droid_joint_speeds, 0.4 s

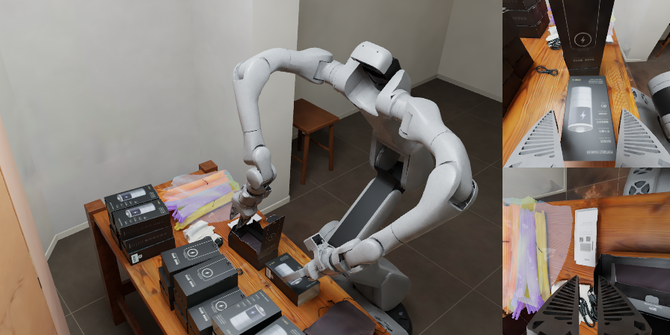R joints 60 -5 -155 -106 -2 7 51, 397 -232 93, 5 -44 -90, -10 89 -44, 32. L joints -48 66 149 -109 -43 -8 -24, 363 110 96, 2 -66 -75, -100 -4 0, 113. Base. Head 0 49. Camera 1180 1017 1353, -47 -68 -56, -83 56 0

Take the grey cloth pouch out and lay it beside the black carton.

[0.06, -0.01, 0.05, -0.06, 0.03, 0.01, 0.00, 0.63, 0.00, 0.00, 0.00, 0.00, 0.00, 0.00, 0.00, 0.05, 0.000, 0.000, 0.000, 0.00, 0.00]
